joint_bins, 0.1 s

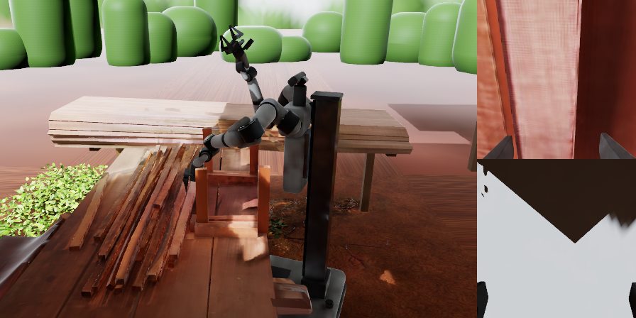R joints -35 20 7 -142 2 11 -6, 435 -105 730, 37 40 84, -16 -86 48, 89. L joints -35 85 -49 -131 7 51 -42, 426 321 61, 19 5 -98, -92 -35 -20, 52. Torso joints 539. Base. Camera -415 1865 853, 35 -87 -34, -93 -37 0

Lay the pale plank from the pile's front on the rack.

128 128 128 128 128 128 128 253 129 127 128 129 127 128 129 147 128 128 128 128
